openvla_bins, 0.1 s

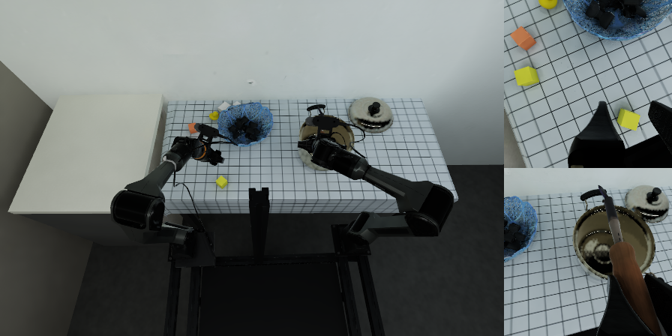R 228 -85 872, 21 -24 95, 98 12 -18, 30. L -151 -48 988, 20 5 98, 91 36 -20, 50. Camera 1008, -2 -46 -89

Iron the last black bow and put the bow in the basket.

130 128 129 128 128 136 0 128 128 128 128 128 128 129
